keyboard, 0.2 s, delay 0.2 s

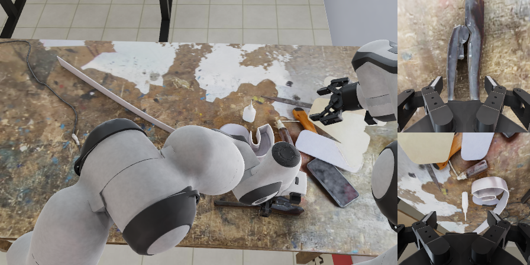R 345 871 583, -57 77 30, -38 9 -92, 85. L 194 1052 349, 0 100 0, -17 0 -98, 69. Camera 1079, -1 87 49, 100 1 0

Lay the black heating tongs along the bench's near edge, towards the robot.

L> r27 s1 z16
